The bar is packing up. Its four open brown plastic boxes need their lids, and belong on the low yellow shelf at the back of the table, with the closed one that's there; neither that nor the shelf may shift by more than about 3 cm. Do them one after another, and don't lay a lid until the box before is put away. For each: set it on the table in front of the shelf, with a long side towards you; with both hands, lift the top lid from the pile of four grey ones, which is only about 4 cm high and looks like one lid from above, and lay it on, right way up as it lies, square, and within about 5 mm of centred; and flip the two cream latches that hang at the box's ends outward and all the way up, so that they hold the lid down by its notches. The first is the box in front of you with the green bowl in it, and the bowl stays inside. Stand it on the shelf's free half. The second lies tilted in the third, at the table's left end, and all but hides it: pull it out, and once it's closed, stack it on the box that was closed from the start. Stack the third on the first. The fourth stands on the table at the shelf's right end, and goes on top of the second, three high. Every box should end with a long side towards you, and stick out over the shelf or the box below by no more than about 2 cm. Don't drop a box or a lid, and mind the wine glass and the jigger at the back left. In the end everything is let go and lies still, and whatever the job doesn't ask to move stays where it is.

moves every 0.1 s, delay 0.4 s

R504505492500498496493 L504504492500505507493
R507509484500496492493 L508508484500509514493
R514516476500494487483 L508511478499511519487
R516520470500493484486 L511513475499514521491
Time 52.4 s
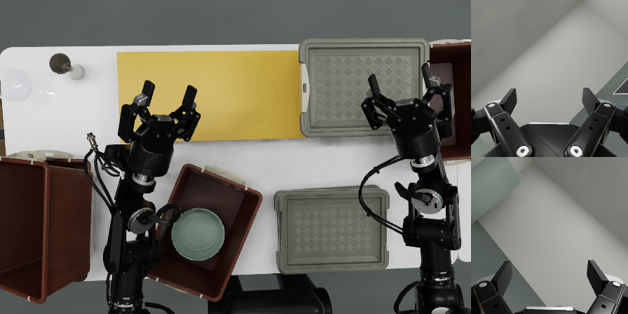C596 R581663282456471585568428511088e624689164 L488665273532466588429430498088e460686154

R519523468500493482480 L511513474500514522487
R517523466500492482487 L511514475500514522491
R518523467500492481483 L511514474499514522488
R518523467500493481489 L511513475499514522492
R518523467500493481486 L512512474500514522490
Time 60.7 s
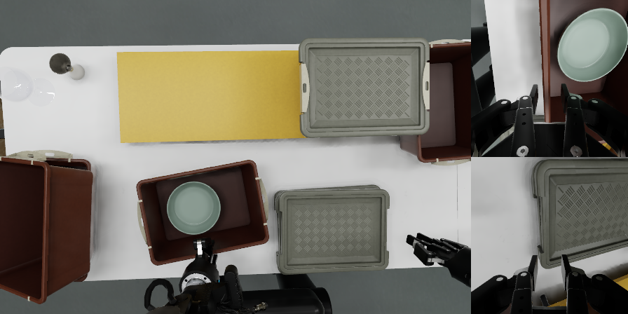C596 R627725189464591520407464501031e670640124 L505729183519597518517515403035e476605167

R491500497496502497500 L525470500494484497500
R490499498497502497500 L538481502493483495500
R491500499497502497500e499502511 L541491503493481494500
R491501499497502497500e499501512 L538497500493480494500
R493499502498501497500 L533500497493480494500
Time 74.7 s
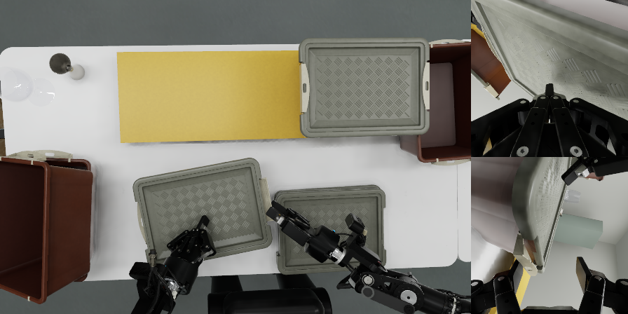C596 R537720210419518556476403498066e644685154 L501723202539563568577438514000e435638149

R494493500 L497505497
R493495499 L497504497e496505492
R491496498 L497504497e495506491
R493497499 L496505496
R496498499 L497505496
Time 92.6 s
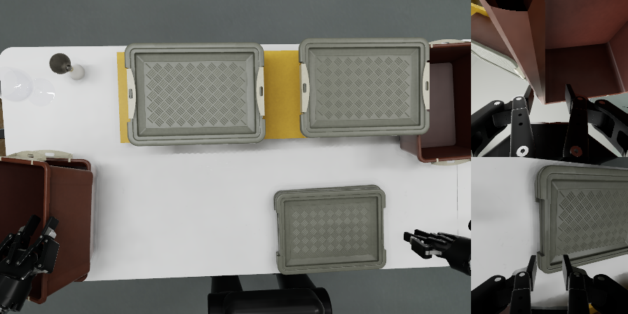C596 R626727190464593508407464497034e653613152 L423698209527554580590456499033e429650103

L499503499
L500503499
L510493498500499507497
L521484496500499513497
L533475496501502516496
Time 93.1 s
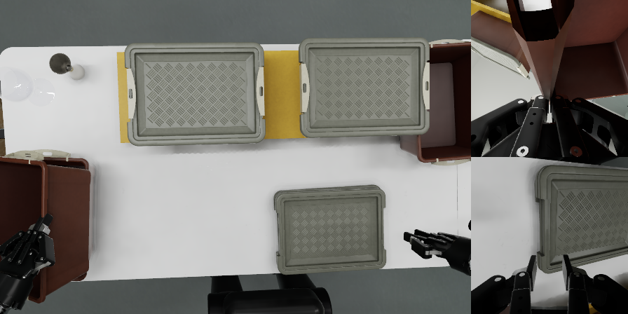C596 R626727190464593508407464497034e653613152 L423697210528553580590455498005e429650102

L536473497502502518497
L540472497504503518497
L541472497504504518497
L546473495505509514497
L552473493507515510497
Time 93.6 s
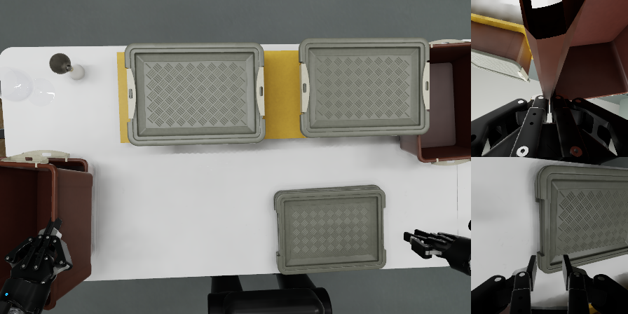C596 R626727190464593508407464497034e653613152 L432690209513559580598479500005e431650096

L550475491508520504497
L549475491508524500497
L545481488508523499497
L545485486509524499497e504513497
L546497480509524499497e505515495
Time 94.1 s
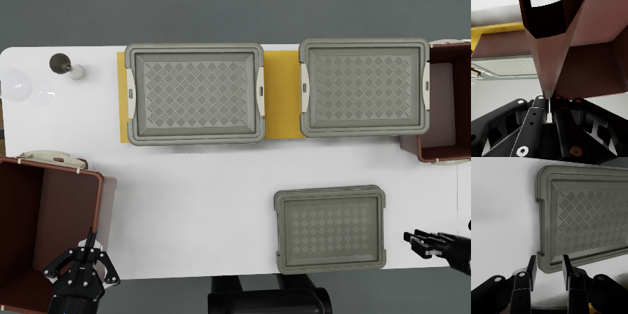C596 R626727190464593508407464497034e653613152 L454679206514555583599501483005e432651093

L546504478510524499497
L545518471508524500497
L543526467508524500497
L541533467507524501497
L539537470506522502497e490483512
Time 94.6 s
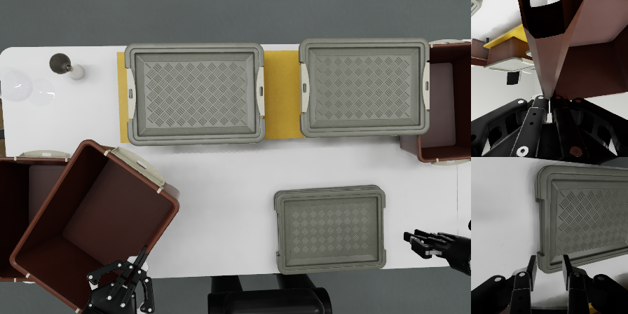C596 R626727190464593508407464497034e653613152 L480673197553541574579508439005e434655091

L535540480503520503497e482478530
L532544486499518505497
L526542498498515507497
L524540506497514507497e493520548
L522538513497511508497e499526547
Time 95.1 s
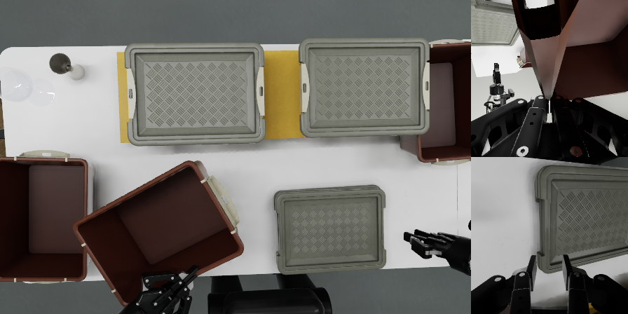C596 R626727190464593508407464497034e653613152 L501692183577537552548520414005e433655094

L521535515497509509497
L519531512497508506497
L517530510497507504497
L509527506499504503497
L504521504
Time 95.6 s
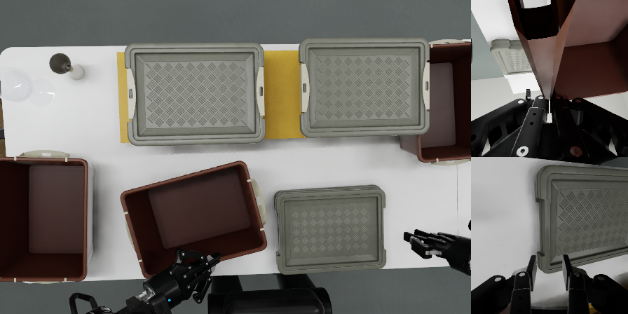C596 R626727190464593508407464497034e653613152 L511716185579553530525517405005e430660115

L502511501
L502502500
hold
hold
L501500500500501500532
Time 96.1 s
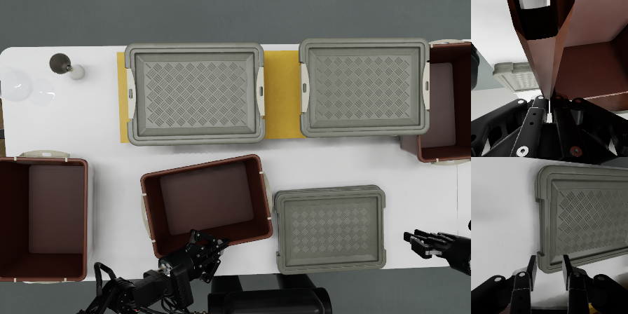C596 R626727190464593508407464497034e653613152 L515729188578557525519516403005e431665127

L501500500500501500532
L501499500500501500523
L501499499500501500505
hold
hold
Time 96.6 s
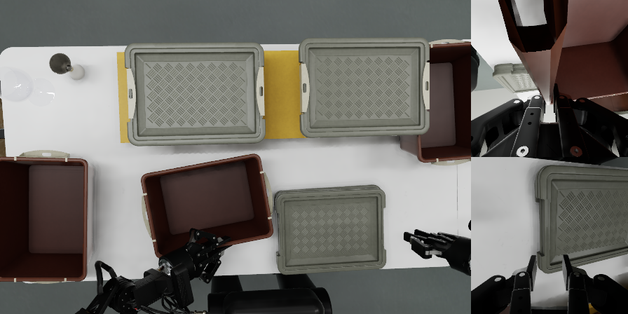C596 R626727190464593508407464497034e653613152 L515729188578557524518516403030e431665128

hold
R499502500 L489490498499500497500
R499503500 L478480496498500494500
R499504500 L481473495494496493500
R499505500 L492467492491492492500e491465494
R499506499 L518482494488488493500e496482501
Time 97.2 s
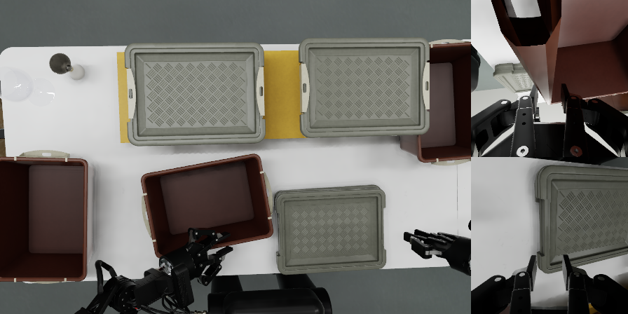C596 R626727190464593508407464497034e653614153 L515727187580555523517515403035e431662127

R499506499 L537501498485485495500
R499506499501500499500 L544501494482485494500
R499507499 L538497493481486495500
R497508497 L532499491480488499500
R497508497501500500500 L528500491479489501500
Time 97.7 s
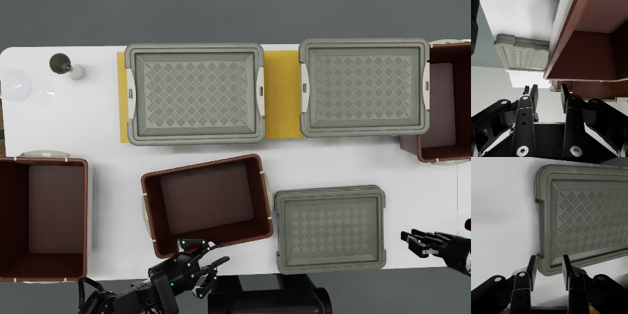C596 R625729190464593509407464498034e653615154 L517717186582549529537494407035e429656126

R497509497 L523499492480492503495
R497509497 L519501492480495505495
R498510497501501500500 L516501495482496506500
R498510497 L514502496484496506500
R497510496 L511504497486495506500
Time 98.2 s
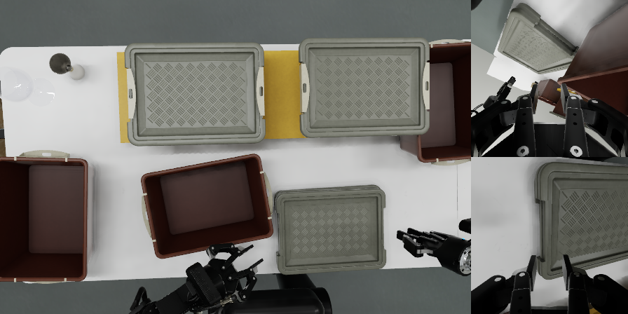C596 R624733190464593511407464497034e653617155 L532719181575560526557460428033e433666132

R497509498 L510506498486494506500e514497530
R497508499501500499500 L510509498487493507500e514492533
R498508499 L509511501490493509500
R497508498 L510512500490492509500
R497507499 L510513501490491509500e521457547
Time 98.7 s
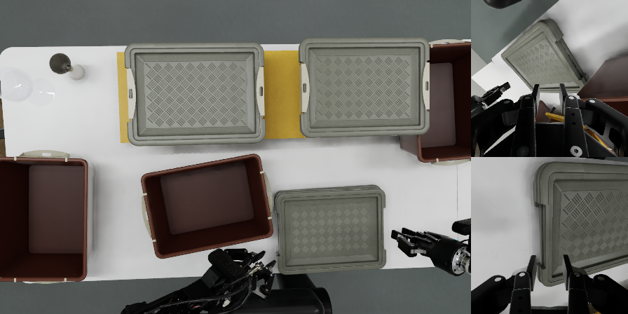C596 R623738189464592513407464498034e653620157 L539721178567574511568446451030e441671145

R498506500 L507517504492489513500
R499506500 L508520505493487515500
R499506500 L510523505492486516500e557461541
R499505500 L511525507492485517500
R499504501 L510526507496490512500
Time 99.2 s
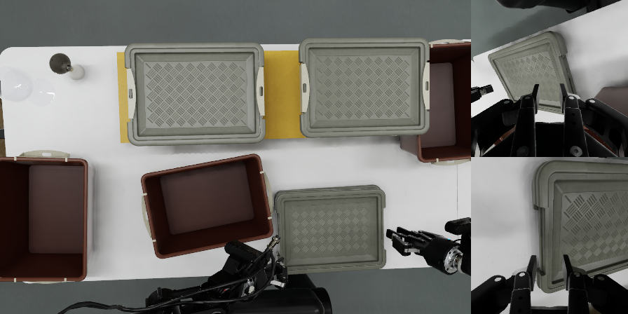C596 R622741189464592514407464497034e653622160 L544729178552585505584450478030e452660164

R499504501 L509527504499495506500
R499502501 L504517499499497503500e519500504
R500501500 L501506498e510493503
L499500502
hold
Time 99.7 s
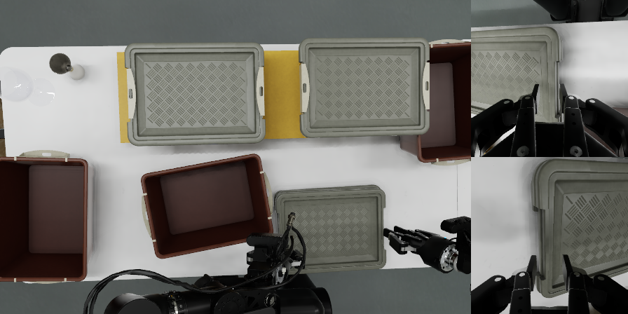C596 R621743189464592514407464497034e652624161 L549741180531595504595469502030e474648179

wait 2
R500500499505502497500
R499500498509503494500
R496499494509503495500 Le508487502
R496498495509503495500 Le511483503
R496506497505502497500 L502507502500501501500
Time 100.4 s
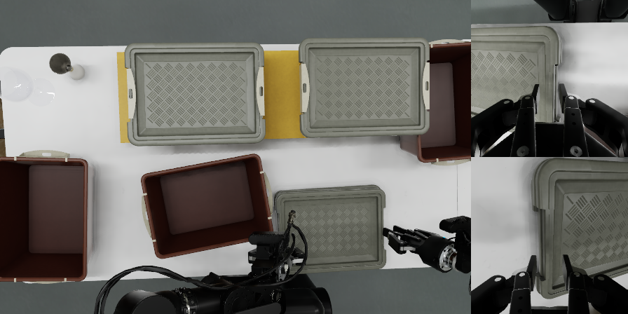C596 R621743190466593516406466497034e652624162 L549743179530595503595470503030e478648180

R494514500 L505515499
R496515502 L505515498
R498513501 L504512498e517494502
R498508500 L503507500499500499500e516489502
R498504499 L500504503
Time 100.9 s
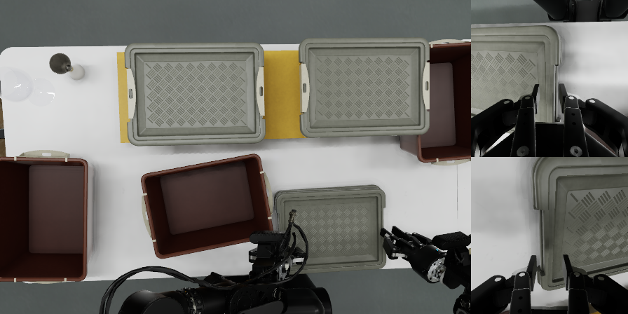C596 R619746190474592530403474497034e653625161 L551746179530595503595470503030e481646181

R499501500500500500467 L499502503500500500470
R500500501500500500467 L500500501500500500470
R500500500500500500481 L500500501500499500484
R500500500500500500490 L500500501500499500489
R500500500500500500490 L500500501500500500489
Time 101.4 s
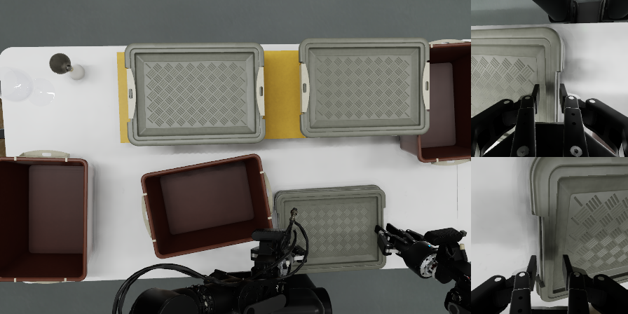C596 R619749190474592530403474497020e651629164 L552749179530595501595470502017e485647181

R500500500500500500490 L500500501500500500489
R503487500 L503486501
R507474499500500501490 L507473500
R517466511499500502490 L517462511500500502490e516466499
R524464522499500503490 L525458521499499503490e526462497
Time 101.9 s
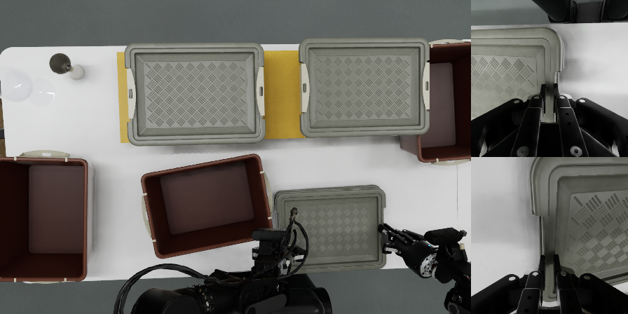C596 R619749190475592530403474497012e652628163 L552749179530595501595470503012e486645181

R534463533501500503490e512484470 L535456531501499503490
R541464533500500504490e510492476 L542456531500499503490
R513459535500499503490 L515451530501498502490
R482454538501498502490 L484446530502497502490
R453468526502495500490 L455467517502496501490e476451483
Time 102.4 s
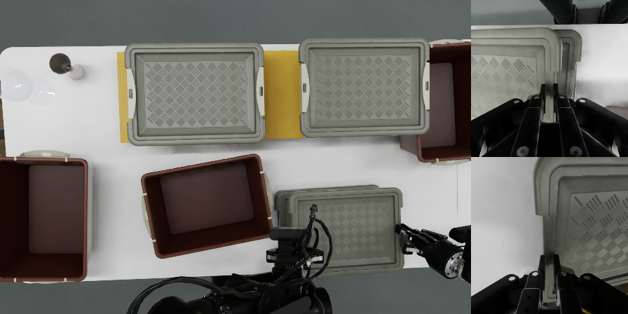C596 R627736194471592526404471497012e654618155 L559734182527596498596473504013e492633180

R440485513503495499490 L442489503503496499490
R435496500501494499490 L438501491501496499490
R438498499501495498490 L441503490500496499490
R440498499501495498490e476497521 L443503492500496499490e461485484
R440497500501495498490e474499521 L443502494500496498490e462486481
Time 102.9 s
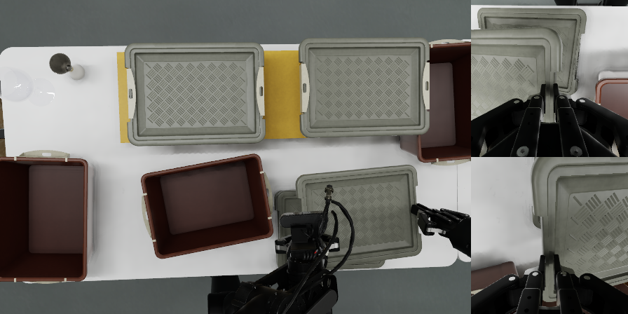C596 R618719208467591525406468494012e650611154 L551714193525597501596475509012e491613173

R440497501501496499490 L442500498501497499490
R440498503501496499490 L443500500500497499490
R441498505500497498490 L443500503500497498490
R441498507501497498490 L444499505500497498490
R442498508501497498490 L444499507500497498490
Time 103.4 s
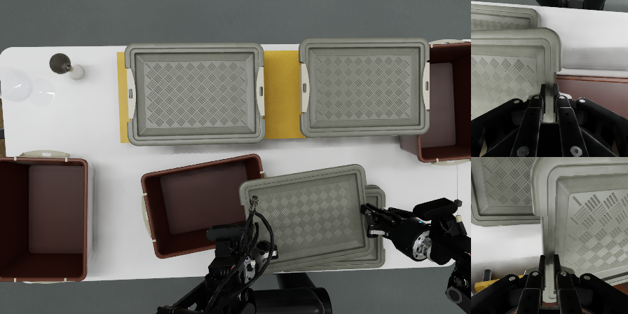C596 R587717210468591526405471487012e635609165 L521715190527596504595473514012e469607165

R443498509e462511515 L445498510
R444498511e463514513 L446498513
R445498511 L447498515
R455499510 L457498513e483514489
R464499507 L466499511500499499490e488512493
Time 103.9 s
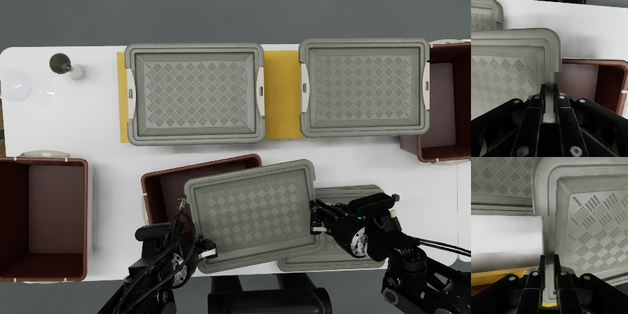C596 R557715214470592526405473484012e614610174 L492714193528596505595471515012e450609153

R481500503 L483499507
R494500500 L496499503
R499501498 L501499502
R499501498 L501499502
R499501498 L501499502
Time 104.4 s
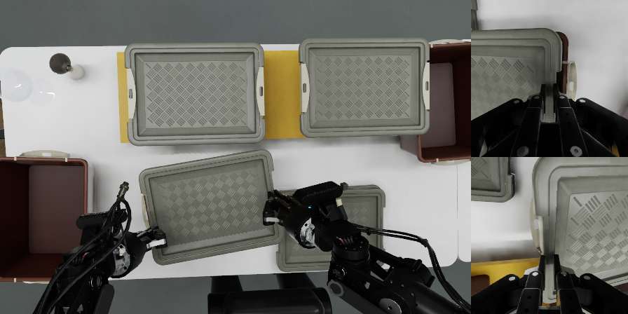C596 R537714218470592526405473484012e600615177 L472714198528596505594471516012e442614148

R500500498 L501499502
L501499502
L501499502
L501499501
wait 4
R498506497 L500504498499499500490
R497511495499499500490 L499509495498499500490
R497516495 L499514494
R497515497 L499514497
R498513498 L500512498
R498509500 L500508499
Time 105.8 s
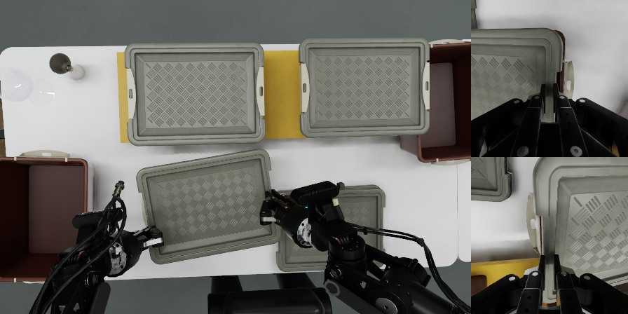C596 R537715217470592525405474484012e598616177 L472715197529596504594471517012e442615148

R498507500e503509504 L500507500
R499507501e504510505 L501507501e505499507
R499508500 L501507500e506499508
R498507500 L500506500
R498505501 L500505500
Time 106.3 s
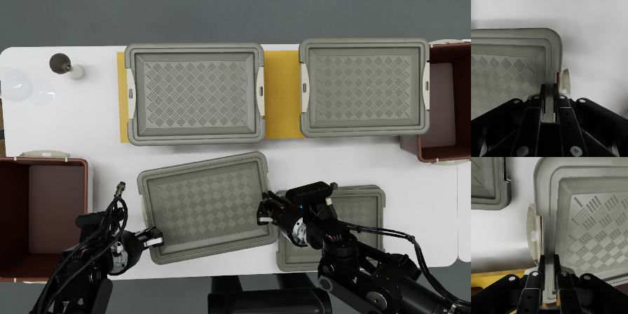C596 R536721216470592525405474483012e597620179 L471721196529596504594471518013e442617150

R498505501 L500505500
R498503501500500500514 L500503500500500500514
R498501500500500500514 L500501500500500500514
R499500501500500501511 L501500498499501500510
R501499504 L499501497
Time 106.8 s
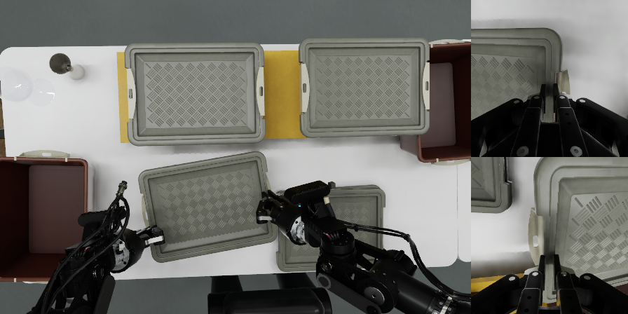C596 R536724216470592524405474483012e598622180 L471723196529596504594471517013e443617152

R502499505 L499502496
R502500505 L498502497
R502500504 L499501497
R501500503 L499501498
R501499502
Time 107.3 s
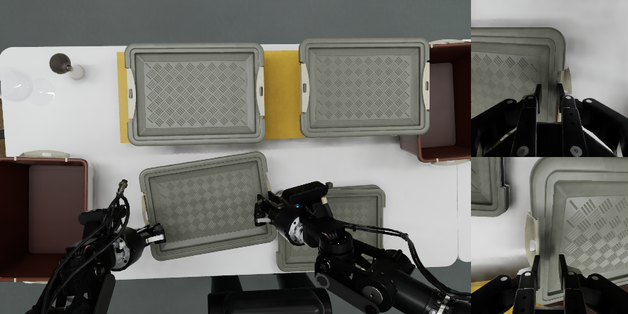C596 R535724215469592523405473482025e598623180 L472723197530595504594470517025e443618152

hold
hold
hold
hold
R502489497500500502500 L495492498500499501500
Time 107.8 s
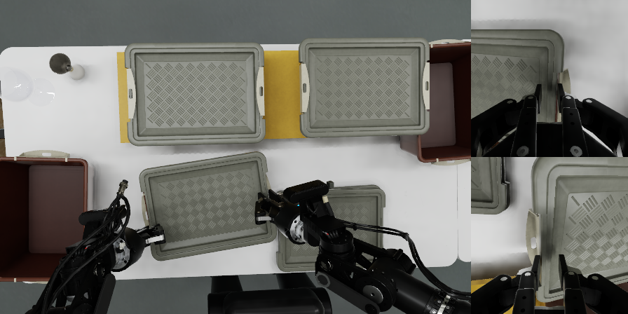C596 R536724216469592524405473483025e599622180 L471724196529596503594471517025e443617152

R505479495500500505500 L490485496
R506484497502500512505 L502479502504497500500
R507496498502500517505 L513478507507496500500
R510505496500501518506 L525479510509497499489
R508505497500501518500 L529482512510496499489
R507505497500501518506e538525501 L530484511510495499488
R507505498500501518500e536528500 L528485511510495499494
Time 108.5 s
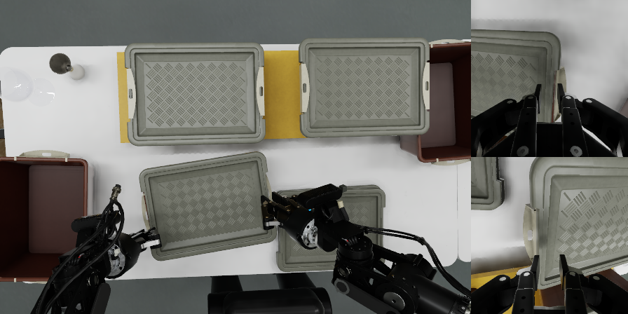C596 R537719215455586525411459481029e608621180 L472717196528596508594471520025e442614147

R507505497500502519506 L527489510510496498495
R507505497500502518500 L526493508511497497500
R508507497500501518505 L523499506510497496500
R508506499501501518500 L522503505509497495500
R509507499500502517506 L519507504509497495496
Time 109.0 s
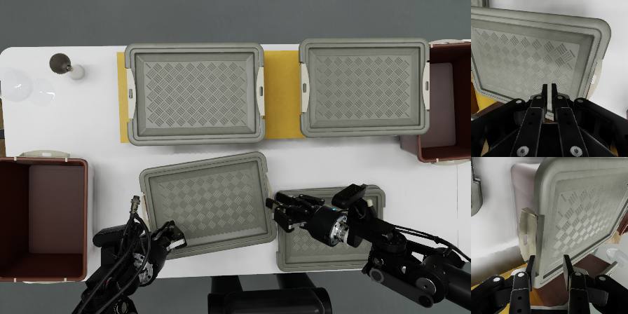C596 R539719215428564527430431479037e625632181 L485710202527592528591466523006e442611145

R508507499500502518500 L518509502509497495500
R507507499500502518506e516545487 L516511501509497494500
R507509498500503517500e514548484 L516512501508498494500
R508509499499505516506 L515513500508497494500
R507510498499505514505 L515513501508497494500
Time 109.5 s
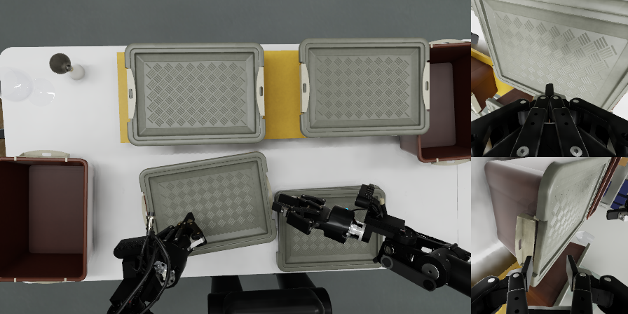C596 R541720213412539528454414478045e634647178 L494711206531584545588457521000e442613147

R504510497498507513508e512552466 L515514500507498494500
R507514499495512512506e509551461 L516513502508498495500
R505519497492515504507 L509514498505498497500
R500520496491516498500 L502515493502499498500e494523502
R489511497492514496505 L497511493e490518495
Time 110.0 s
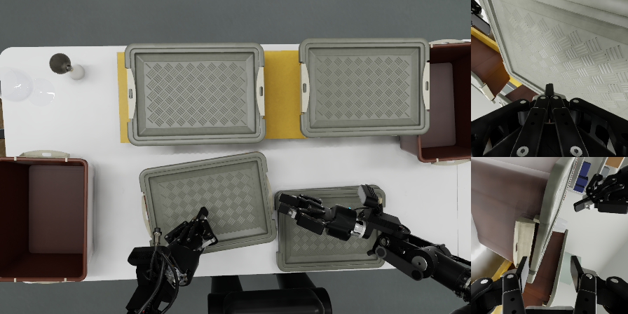C596 R544721213406509534483404478055e640669169 L502717209537570562581443516000e443622155

R481507499493512496500 L494509494
R472499499496506499500e486515498 L495507495
R470496500e483514500 L495507496
R483492501 L495506496
R494490500 L495505497e493507493
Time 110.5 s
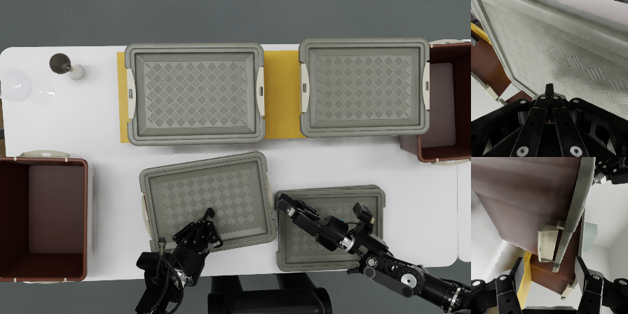C596 R543729213418516555477403494064e642681160 L504723206538565566579440514000e442632158

R503490502 L496505497e492507491
R508491503 L496506497
R509491503 L496506497
R508490503 L496505497
R506487503 L496505497
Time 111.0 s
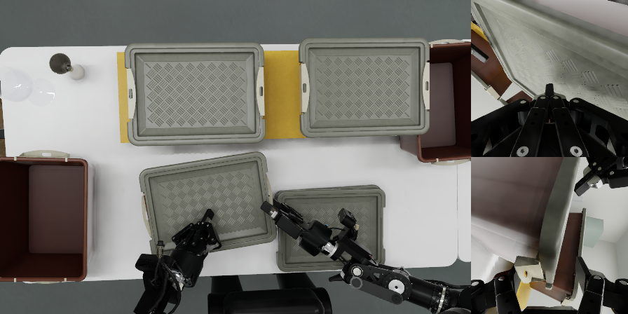C596 R535727213420518557476403498065e639684160 L504723206539563567578439512000e441634157

R505485503 L496505497e494506493
R501484502 L496505497e493507491
R499484501 L495505497
R499490500 L496505497
R498492501 L496506497
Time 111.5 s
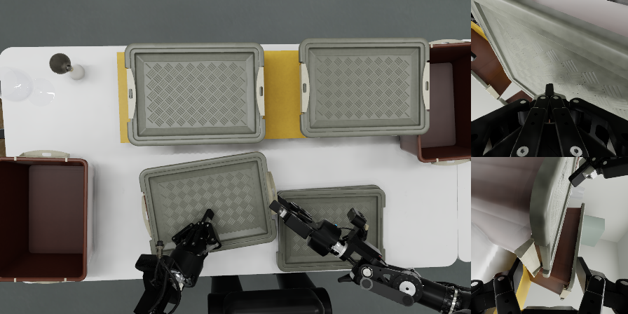C596 R540723214420518557476403498066e643680160 L504723206539563567578439512000e440635155

R496492501 L496506497
R496491500 L496505497e495505493
R494494500 L496505497e494506492
R493496500 L496505497
R491496499 L496505497
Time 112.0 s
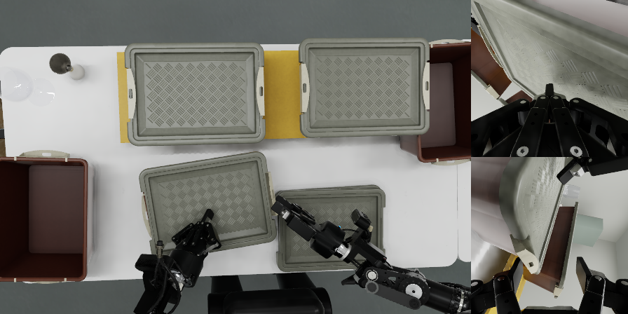C596 R539719214420518557476403498066e644679160 L504723206539563567578439513000e438637153

R493497499 L496505497
R494497498 L496505497
R495497498 L496505496e497503496
R496497498 L496505496e497503496
R496497498 L496506497
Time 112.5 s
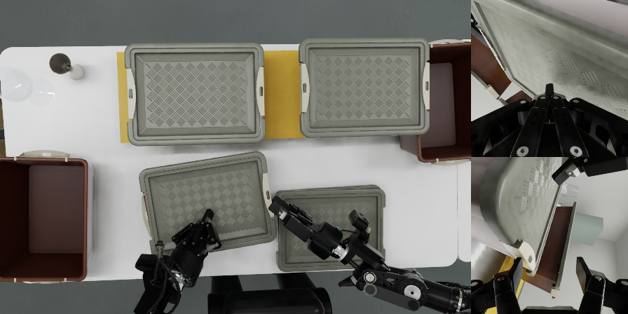C596 R537718214421518558476403498066e643679161 L504723206539563567578439513000e437638152

R496497498 L497505497
R496497498 L497505497
R496497498 L497505497
R497497498 L497505497
R504495499 L501496504498500500514
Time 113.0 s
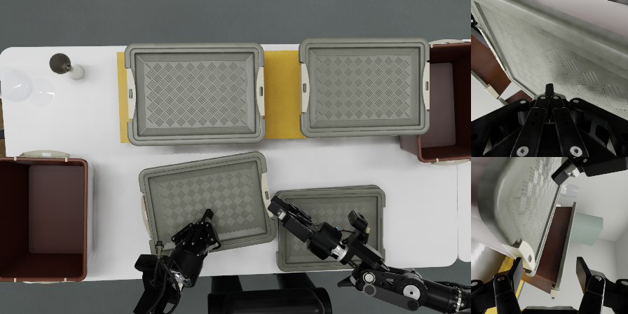C596 R537718214421518558476403498066e643678161 L504723206538563567578439513000e436639151

R511493500 L504486511498500499506
R505490502500498499491 L511477516503500494517
R497489503499497497491 L516471519507500488514
R487491502500496497485 L515475516507500486529
R484496501500496497489 L513478515508500485521
R481498500499495497484 L508482512508497484522e495519492
R482498500499495496489 L503485509508494484513e495524491
R482497501500496496484 L497489504507492485511
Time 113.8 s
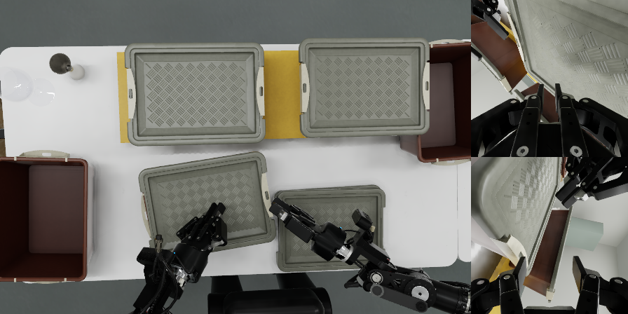C596 R536713214418520554474403497053e644675163 L510713212548553570569428508027e436639150

R482496501500496497489 L493493501507491485506
R480497500499495496484 L490497499507489486500
R479498500499495495489 L488501497506488486500
R476498500499494494486 L483501495506490486500e497535476
R474500499498494493491 L477501494507490487500e496533469
